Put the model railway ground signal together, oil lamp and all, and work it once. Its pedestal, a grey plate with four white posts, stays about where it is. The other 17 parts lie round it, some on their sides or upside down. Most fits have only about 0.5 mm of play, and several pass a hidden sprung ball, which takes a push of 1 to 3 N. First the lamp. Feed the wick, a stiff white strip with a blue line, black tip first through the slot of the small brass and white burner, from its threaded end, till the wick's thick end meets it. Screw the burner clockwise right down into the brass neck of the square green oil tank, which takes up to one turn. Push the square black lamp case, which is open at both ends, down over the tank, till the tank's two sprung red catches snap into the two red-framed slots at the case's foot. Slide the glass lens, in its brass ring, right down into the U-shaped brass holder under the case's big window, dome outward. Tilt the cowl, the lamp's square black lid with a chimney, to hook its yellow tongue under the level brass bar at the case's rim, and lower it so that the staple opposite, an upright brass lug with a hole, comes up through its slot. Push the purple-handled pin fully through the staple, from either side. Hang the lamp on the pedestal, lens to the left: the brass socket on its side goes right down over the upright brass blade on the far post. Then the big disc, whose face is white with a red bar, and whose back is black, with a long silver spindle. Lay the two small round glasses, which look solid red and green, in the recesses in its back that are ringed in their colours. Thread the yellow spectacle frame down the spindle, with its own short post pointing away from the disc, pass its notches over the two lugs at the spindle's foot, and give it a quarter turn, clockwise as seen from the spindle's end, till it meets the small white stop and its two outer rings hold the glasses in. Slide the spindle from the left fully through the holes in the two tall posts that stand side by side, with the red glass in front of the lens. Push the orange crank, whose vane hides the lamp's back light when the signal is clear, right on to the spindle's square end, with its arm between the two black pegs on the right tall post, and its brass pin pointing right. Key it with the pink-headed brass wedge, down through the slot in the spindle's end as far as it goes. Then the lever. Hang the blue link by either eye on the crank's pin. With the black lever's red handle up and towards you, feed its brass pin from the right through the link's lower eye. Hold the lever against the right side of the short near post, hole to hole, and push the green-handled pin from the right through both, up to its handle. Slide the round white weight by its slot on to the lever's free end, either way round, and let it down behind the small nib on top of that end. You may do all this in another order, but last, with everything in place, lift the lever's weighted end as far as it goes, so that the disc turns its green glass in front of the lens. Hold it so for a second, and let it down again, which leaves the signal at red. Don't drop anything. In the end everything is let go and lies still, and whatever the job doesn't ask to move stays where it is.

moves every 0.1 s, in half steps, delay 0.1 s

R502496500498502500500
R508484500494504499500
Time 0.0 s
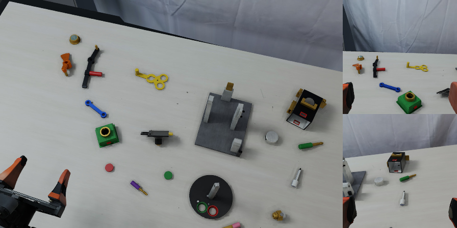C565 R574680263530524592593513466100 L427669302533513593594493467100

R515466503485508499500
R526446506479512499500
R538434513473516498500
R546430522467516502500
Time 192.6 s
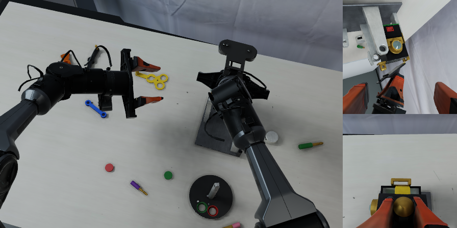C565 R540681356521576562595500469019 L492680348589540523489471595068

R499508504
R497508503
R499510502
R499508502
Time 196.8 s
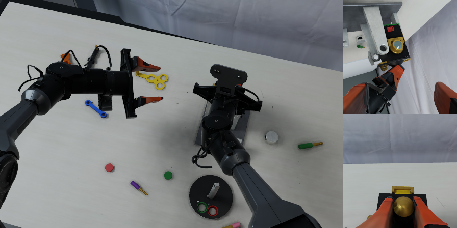C565 R540686359528548583595499468020 L492680348589540523489471595068

hold
hold
hold
R500500500502502500514 L494522485499508506462
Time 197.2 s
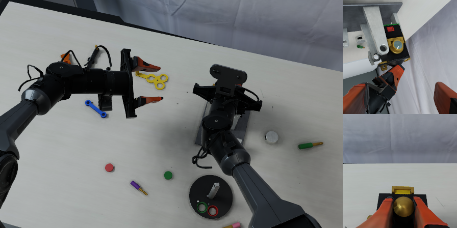C565 R540686359528548583595499468020 L492680348589540523489471595068

R500500500504502499514 L488542468497514513462
R500500500502502500511 L482560451496522517477
L479570437495528520500
L480560443494526518500
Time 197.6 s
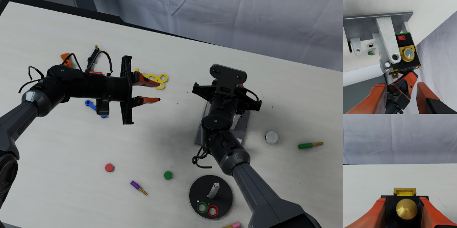C565 R539686360528547584595500469032 L489687340586549513502471596031

R497496488 L476560442492526518500
R495490481 L471562439492526518500
R492490477 L472560443492524516500
R491482469 L469560440489526515500
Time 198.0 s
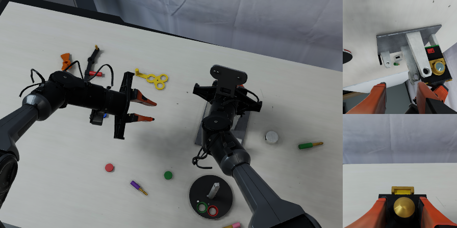C565 R540686358529548583595499468032 L484695332582558500518475595031

R487476464 L466558436489528515500
R489476464 L467552440489526513500
R496470458 L464550437487526515500
R502464450500504502500 L459550434487528515500
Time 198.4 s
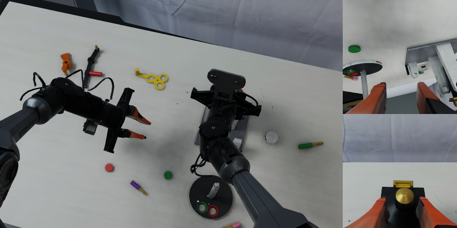C565 R538683354528547584595498469032 L479701324577563488531480593031

R507464453 L462546437487526513500
R528462456498510500500 L459546434484526512500
R550460459496512499500 L456546428484528512500
R555464462496512499500 L459540434484526512500
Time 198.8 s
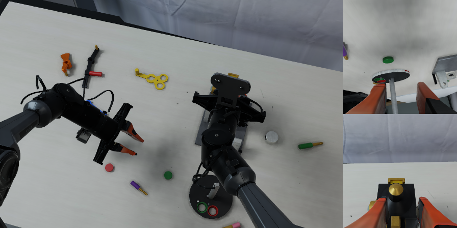C565 R542675347531548582594499465032 L471708314568568472547489588031

R570466467496514499500 L466540434486524512500
R579468471494514499500 L469542433486522510500
R586466473494514499500 L472544428484524510500
R563476479496510501500 L481534445487518507500
